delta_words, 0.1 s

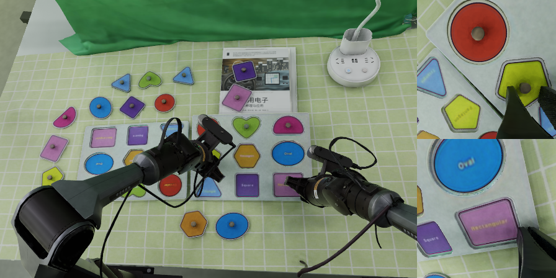R 138 815 220, -15 95 26, 91 24 -34, 5. L -104 792 305, 9 95 29, 71 14 -69, 31. Camera 837, -11 90 41, 99 12 0

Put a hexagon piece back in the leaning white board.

R right 3 down 8 near 5 tipnear 2 cw 1 tipright 1 close 1 L left 5 up 36 near 21 tipnear 1 tipright 1 open 1
